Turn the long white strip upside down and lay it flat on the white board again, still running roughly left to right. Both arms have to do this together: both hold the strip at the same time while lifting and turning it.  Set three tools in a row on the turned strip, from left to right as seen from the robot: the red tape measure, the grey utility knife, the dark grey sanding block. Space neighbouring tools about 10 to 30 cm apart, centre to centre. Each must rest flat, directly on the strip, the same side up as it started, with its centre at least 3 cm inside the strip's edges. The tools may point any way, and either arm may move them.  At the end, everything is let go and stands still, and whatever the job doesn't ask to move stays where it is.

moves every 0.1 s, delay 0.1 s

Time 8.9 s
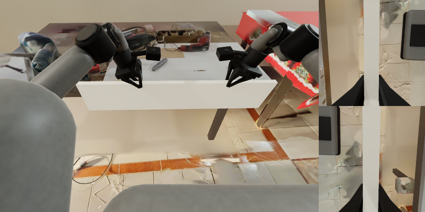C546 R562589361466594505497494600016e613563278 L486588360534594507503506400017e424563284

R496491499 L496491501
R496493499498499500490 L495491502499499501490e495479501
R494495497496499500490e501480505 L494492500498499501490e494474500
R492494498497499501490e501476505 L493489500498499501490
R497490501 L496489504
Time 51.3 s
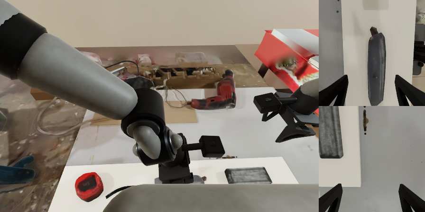C545 R578594318482598499495501600070e608503241 L514603295535594502505500400062e442496280

L496488529
L498489526
L498492520
L498494516
L499495514
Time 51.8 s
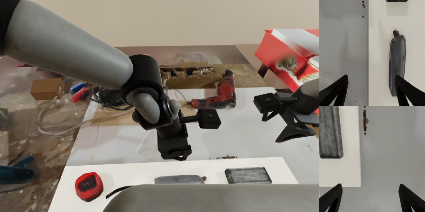C545 R578594318482598499495501600070e608503241 L513597307535594501506499400062e441493276

L499496511
L499497507
L500498506
L500498507
L499498507
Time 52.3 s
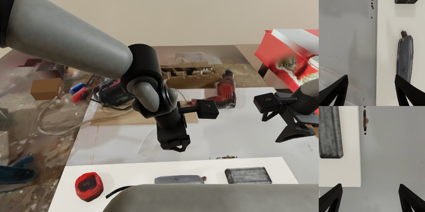C545 R578594318482598499495501600070e608503241 L513595312535594502506500400062e441493276

L499498506
L500498506
L500499504
hold
hold
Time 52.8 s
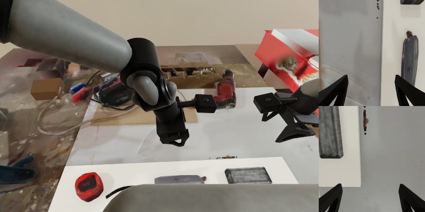C545 R578594318482598499495501600070e608503241 L513594315535594502506500400062e441493276

hold
hold
hold
hold
hold
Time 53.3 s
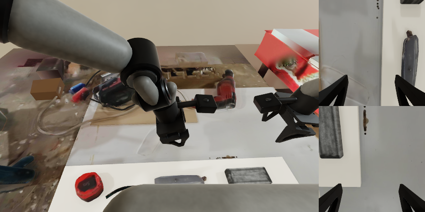C545 R578594318482598499495501600070e608503241 L512594315535594502506500400062e441493276

hold
hold
hold
hold
hold
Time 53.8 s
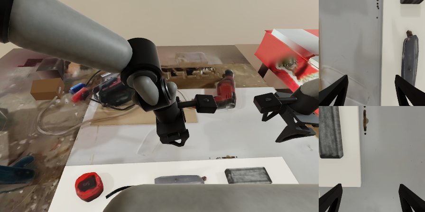C545 R578594318482598499495501600070e608503241 L512594315535594502506500400062e441493276

hold
hold
hold
hold
hold
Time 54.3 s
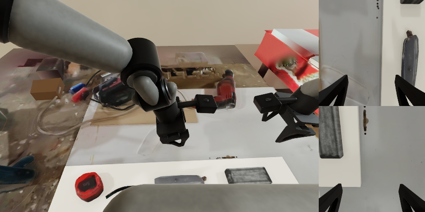C545 R578594318482598499495501600070e608503241 L512594315535594502506500400062e441493276

done
